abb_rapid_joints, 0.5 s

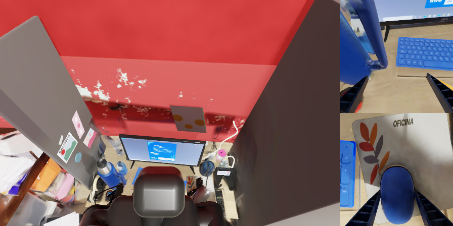R joints 12 -39 28 -132 174 -85 141, 213 -248 33, 28 -10 -96, -19 -98 5, 60. L joints 45 37 -23 -139 -22 26 51, 234 214 114, 80 -13 -59, -16 -99 0, 101. Camera -88 -57 1255, 65 -1 -76, -1 -100 1
T_ROB_R: MoveAbsJ [11.6,-39.5,27.5,-132.2,174.1,-85.0,141.0], vmax, fine, tool0;
T_ROB_R: g_MoveTo 60.2;
T_ROB_L: MoveAbsJ [45.5,37.2,-22.6,-139.0,-22.3,26.3,50.6], vmax, fine, tool0;
T_ROB_L: g_MoveTo 101.0;

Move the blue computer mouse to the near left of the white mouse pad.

T_ROB_R: MoveAbsJ [15.4,-37.8,27.2,-132.5,177.1,-83.1,139.4], vmax, fine, tool0;
T_ROB_R: g_MoveTo 19.3;
